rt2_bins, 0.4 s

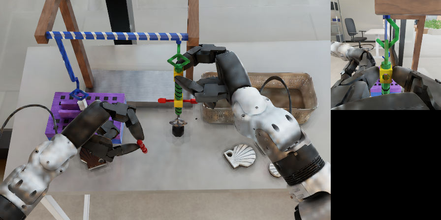R 392 14 214, -2 100 -1, 100 2 1, 16, tips -19 88 122, -17 111 114, -53 60 56. L 298 79 138, -14 -87 -48, 90 -32 30, 5, tips 0 76 124, -1 88 127, 42 40 58. Camera -3 -1 702, 55 5 -83, 6 -100 -2

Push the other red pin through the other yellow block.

0 128 128 128 128 128 128 255 128 128 128 128 128 128 128 128 128 134 132 142 83 157 140 255 128 128 128 128 128 128 128 128 128
